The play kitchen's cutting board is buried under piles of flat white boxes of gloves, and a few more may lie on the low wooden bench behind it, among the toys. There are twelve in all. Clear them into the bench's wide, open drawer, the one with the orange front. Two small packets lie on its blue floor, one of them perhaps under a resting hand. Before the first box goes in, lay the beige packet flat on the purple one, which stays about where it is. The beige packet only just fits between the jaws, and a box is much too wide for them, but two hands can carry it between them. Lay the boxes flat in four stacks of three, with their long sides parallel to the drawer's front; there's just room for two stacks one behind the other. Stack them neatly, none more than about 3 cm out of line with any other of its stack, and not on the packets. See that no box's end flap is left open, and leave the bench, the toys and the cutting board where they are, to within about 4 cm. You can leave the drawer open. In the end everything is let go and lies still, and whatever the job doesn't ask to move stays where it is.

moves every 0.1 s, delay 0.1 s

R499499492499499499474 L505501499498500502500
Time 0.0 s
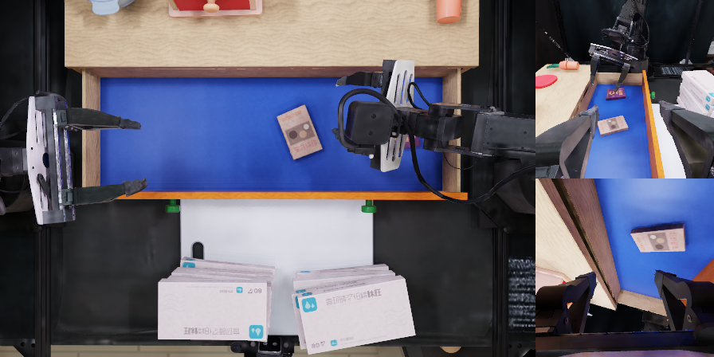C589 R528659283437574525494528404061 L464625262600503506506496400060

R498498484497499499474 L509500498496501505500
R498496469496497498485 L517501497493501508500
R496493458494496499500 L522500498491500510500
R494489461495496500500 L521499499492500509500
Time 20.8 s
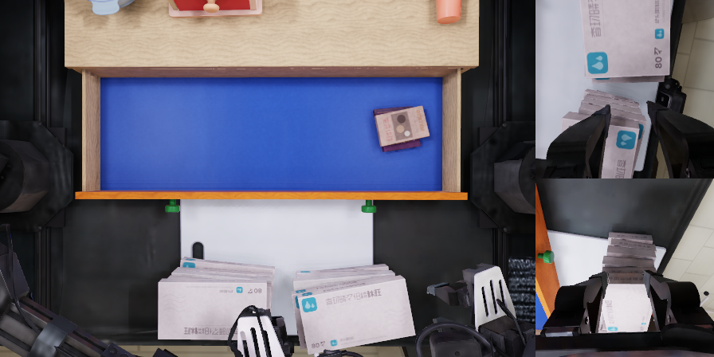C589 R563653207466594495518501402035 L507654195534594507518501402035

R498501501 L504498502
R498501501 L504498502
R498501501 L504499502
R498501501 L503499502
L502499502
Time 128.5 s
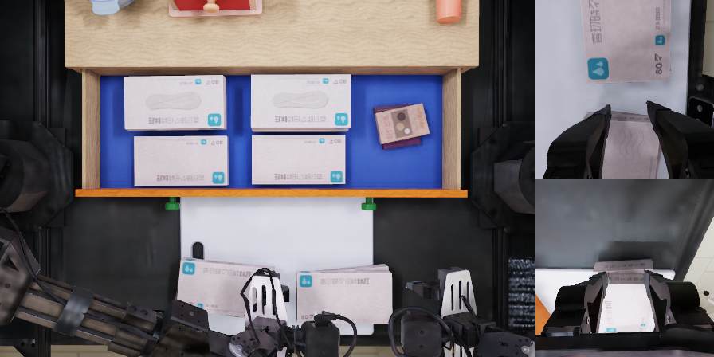C589 R562677202466594501502501400035 L508677200534594501501501400035

R494520502500502499500 L511517500
R494515502 L507511500500502499500
R495509502500502500500 L505507501
R491504502 L509502504
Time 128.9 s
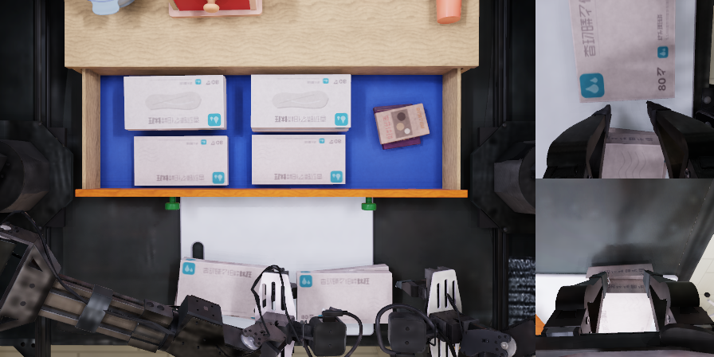C589 R560682201466594501501501400035 L511682200534594500499501400035

R486502502499502502500 L513501509500499498500
R486500504499502502500 L513498511500498498500
R488498503 L513495512500498497500
R489495503499502502500 L513492511500498497500
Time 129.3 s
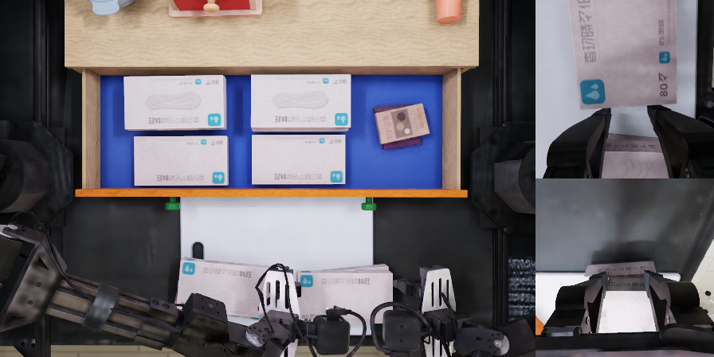C589 R558683201466594501501501400035 L513683200534594500498501400035

R489493504499503502500 L513490511499497497500
R488489504499503503500 L514484511499497496500
R488485504499504503500 L514479511499497495500
R487476505498504503500 L514470513499497495500
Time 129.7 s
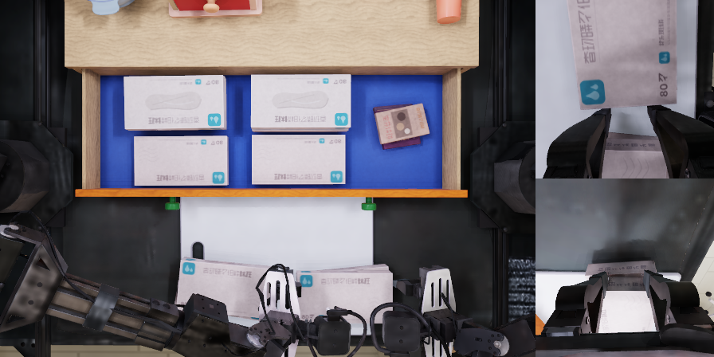C589 R558682201466594501501502400035 L512682201534594501498501400035

R486468506497505503500 L515461514498497495500
R483461517497505503500 L510454525498496495500
R480458528497506503500 L504453537499496495500
R478465539497506503500 L502459547499496495500
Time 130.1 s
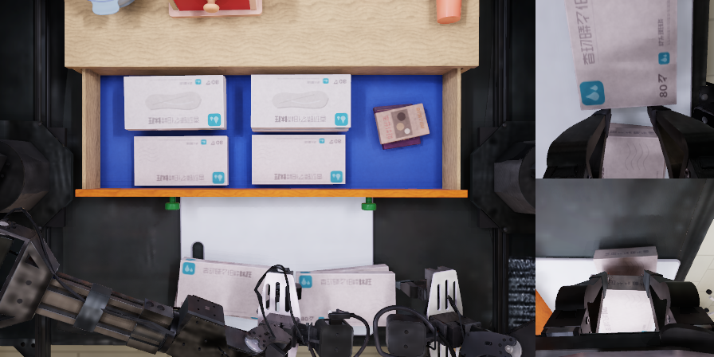C589 R557674204466594501501502400035 L512675202533594501498501400035

R479475545498506503500 L501466550499496495500
R482483539499506503500 L504473544498495495500
R482485541499506502500 L504474545498495494500
R480483544499506502500 L502472547498496494500
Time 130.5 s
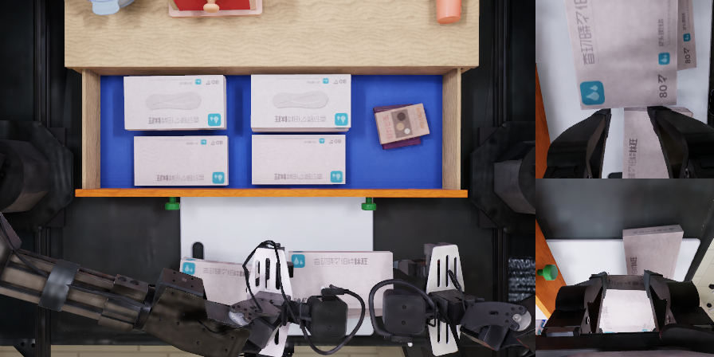C589 R553667213465594501500501400035 L508669212532595501497502400035

R482485538499506503500 L504474542499496494500
R480484537499506504500 L504475542499496493500
R477481540499505505500 L503475542498496493500
R478482536498505505500 L504477540498496493500
